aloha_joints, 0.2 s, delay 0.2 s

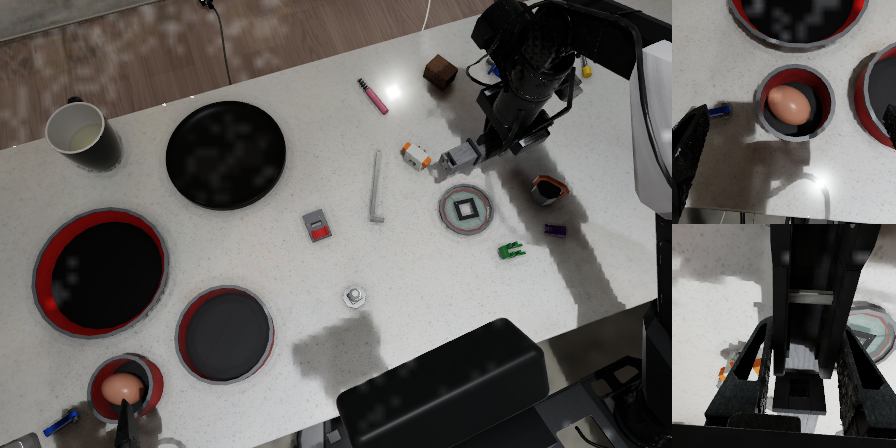R joints 3 118 -113 67 0 91, 404 -313 85, -2 0 -100, -100 -4 2, 34. L joints -3 51 -16 -16 5 0, 254 334 157, 78 1 -62, 1 -100 0, 101. Camera 186 51 718, 29 -13 -95, -41 -91 0
[-0.047, 0.890, -0.277, -0.278, 0.080, -0.007, 1.00, 0.053, 2.062, -1.979, 1.177, 0.001, 1.583, 0.34]

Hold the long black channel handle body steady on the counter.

[-0.047, 0.890, -0.277, -0.278, 0.080, -0.007, 1.00, 0.220, 1.949, -1.790, 1.109, -0.053, 1.430, 0.00]
